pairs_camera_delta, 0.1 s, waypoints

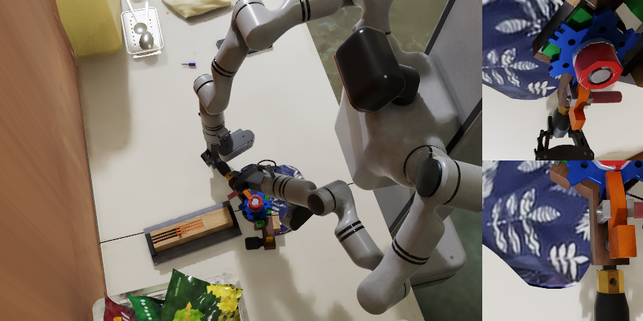R -65 1 1532, 2 49 87, -81 51 -27, 29. L -13 37 1393, -60 -14 79, -70 56 -44, 0. Camera 1385, 0 -45 -89

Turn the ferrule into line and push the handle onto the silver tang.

R: position x=+3 y=+3 z=-2 rotation rx=+0.0 ry=-0.1 rz=-0.1 grip=-29 | L: position x=+0 y=+0 z=+0 rotation rx=-0.4 ry=+0.4 rz=-0.2
